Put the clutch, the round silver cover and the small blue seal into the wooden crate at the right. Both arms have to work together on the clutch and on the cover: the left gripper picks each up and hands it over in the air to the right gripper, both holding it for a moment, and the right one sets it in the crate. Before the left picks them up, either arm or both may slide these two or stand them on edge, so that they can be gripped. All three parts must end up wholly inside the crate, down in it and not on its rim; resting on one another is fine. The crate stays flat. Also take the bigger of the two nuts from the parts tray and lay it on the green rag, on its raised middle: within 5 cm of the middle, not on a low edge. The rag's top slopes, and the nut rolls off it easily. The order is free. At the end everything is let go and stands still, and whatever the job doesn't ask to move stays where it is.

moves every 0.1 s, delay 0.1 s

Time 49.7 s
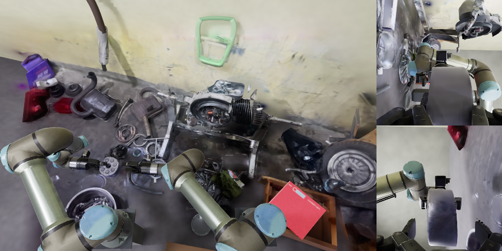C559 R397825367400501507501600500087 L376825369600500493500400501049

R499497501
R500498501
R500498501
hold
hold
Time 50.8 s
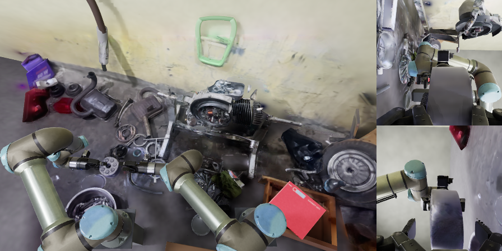C559 R393824367400500507500600501087 L376824369600500493500400501049

R490503497
R491504497
R493503497
R495504498
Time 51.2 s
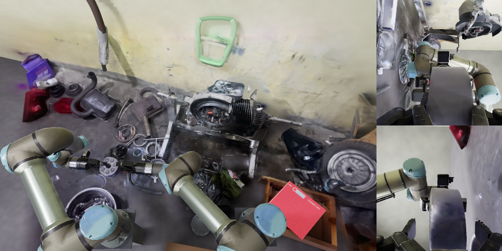C559 R389824367400500507500600501087 L376824369600500493500400501049

R496503498
R495504499
R495503498
R495504499
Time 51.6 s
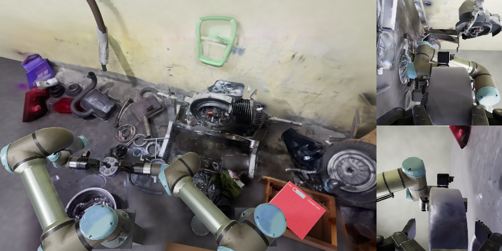C559 R387824367400500507500600501087 L376824369600500493500400501049

R496503498
R497503499499500500495
R498503498499500500488
R497504499499500500488
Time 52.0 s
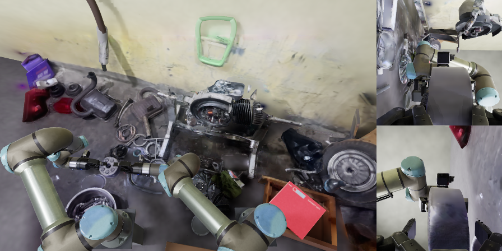C559 R385824367400500507500600501084 L376824369600500493500400501049

R497504499500500500493
R497504499
R498503499
R498503498
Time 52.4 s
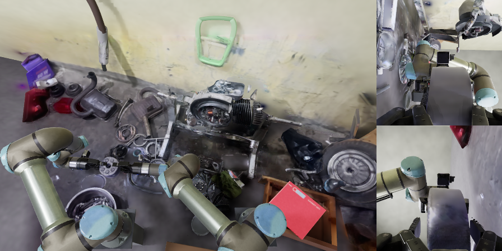C559 R384824367400500507500600501074 L376824369600500493500400501049

R498503499
R498504498
R498504499499500500496
R498504498
